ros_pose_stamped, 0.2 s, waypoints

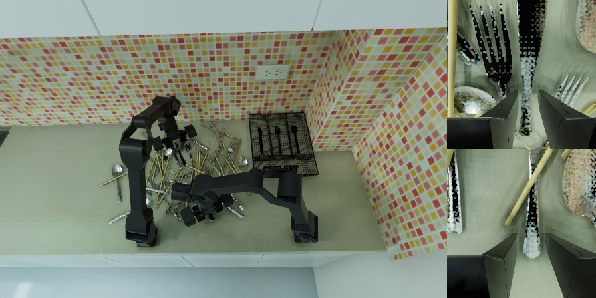R 80 56 18, 0 -1 -100, 43 -90 1, 28. L 373 196 15, -21 -9 -97, 40 -92 0, 20. Camera -192 -15 896, 54 1 -84, -2 -100 -3
right_pose: {position: {x: 0.0798, y: 0.0561, z: 0.0181}, orientation: {x: 0.976, y: 0.219, z: 0.000, w: 0.006}}
right_gripper: {position: 0.0284}
left_pose: {position: {x: 0.3728, y: 0.1962, z: 0.0154}, orientation: {x: 0.973, y: 0.202, z: -0.111, w: 0.024}}
left_gripper: {position: 0.0197}

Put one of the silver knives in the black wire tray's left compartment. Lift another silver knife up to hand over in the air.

right_pose: {position: {x: 0.0798, y: 0.0561, z: 0.0177}, orientation: {x: 0.976, y: 0.219, z: 0.000, w: 0.006}}
left_pose: {position: {x: 0.3728, y: 0.1961, z: 0.0148}, orientation: {x: 0.972, y: 0.203, z: -0.113, w: 0.022}}
